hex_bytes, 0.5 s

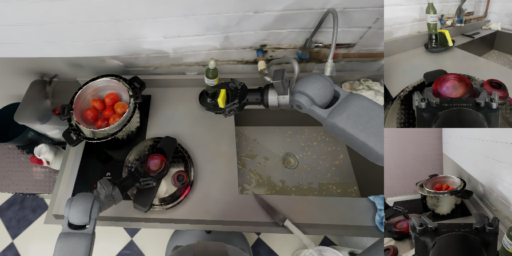R 19 594 382, -89 38 25, 27 0 96, 86. L -191 810 225, 65 45 62, 70 -2 -72, 80. Camera 899, -6 91 42, 100 7 0

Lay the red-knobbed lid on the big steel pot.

80080080080080080027DE227EC5247FB80B7F89E7
